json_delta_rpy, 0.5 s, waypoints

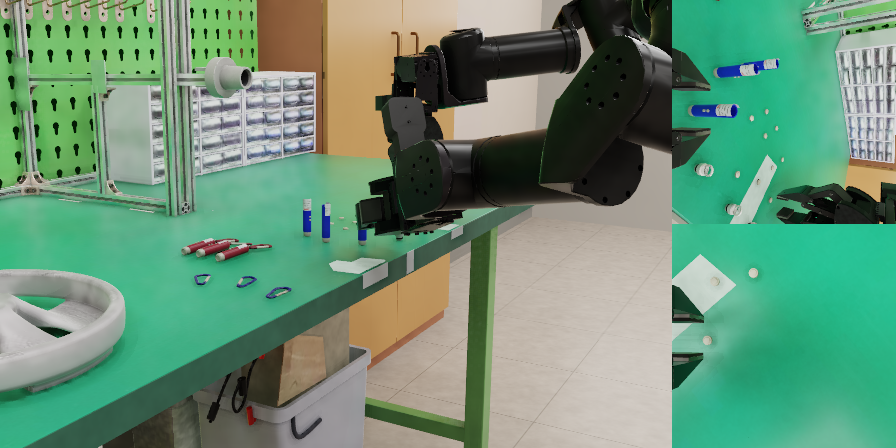R 449 -175 37, 0 1 -100, -62 -78 -1, 25. L 392 75 49, 73 -59 -34, -63 -78 0, 31. Camera -173 1087 297, 51 -83 -22, -85 -53 0

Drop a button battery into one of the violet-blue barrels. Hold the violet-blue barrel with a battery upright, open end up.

{"right": {"position": {"x": 2.3, "y": -5.6, "z": -27.0}, "rotation": {"roll": -0.3, "pitch": -0.1, "yaw": 0.0}, "grip": 0.22}, "left": {"position": {"x": 21.8, "y": -19.0, "z": -20.8}, "grip": 0.27}}
